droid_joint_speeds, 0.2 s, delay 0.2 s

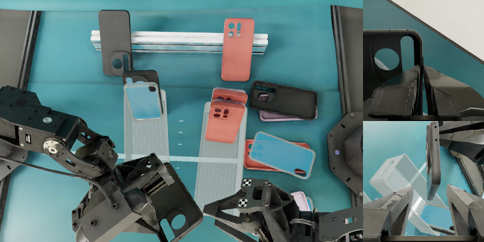R joints 38 -17 28 -52 40 6, -161 -78 281, 0 85 -53, 48 46 75, 34. L joints -11 -3 12 -37 46 61, -177 26 255, -54 -49 -68, -61 79 -9, 2. Camera -158 -31 790, 28 3 -96, 4 -100 -2

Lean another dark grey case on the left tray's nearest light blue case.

[-0.06, 0.08, -0.04, -0.01, -0.07, 0.00, 0.51, 0.00, 0.02, -0.02, -0.01, 0.04, 0.02, 1.00]
